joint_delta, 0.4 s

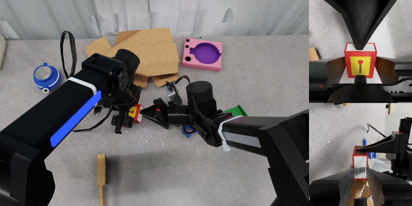R joints 14 111 44 27 -48 56, 360 -28 131, 30 85 -43, 15 40 90, 21. L joints -30 128 103 -60 9 -101, 372 8 115, -5 -17 -98, -95 32 -1, 52. Camera 139 -20 740, 38 -6 -92, -12 -99 1

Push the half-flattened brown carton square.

R418472449575502569508 L557463396534435383493
